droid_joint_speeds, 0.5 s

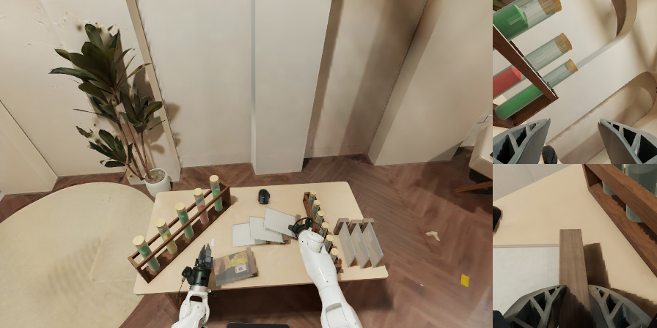R joints -53 -71 63 -57 62 29 -24, 674 -222 51, 76 5 -65, -20 -93 -30, 24. L joints 104 -58 -72 -102 -85 -29 -13, 478 217 182, 97 -9 22, -24 -53 81, 39. Camera -59 8 1243, 71 3 -71, 3 -100 -2

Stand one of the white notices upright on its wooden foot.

[-0.02, 0.02, 0.05, -0.18, 0.06, 0.11, -0.13, 1.00, 0.00, 0.00, 0.00, 0.00, 0.00, 0.00, 0.00, 0.55]
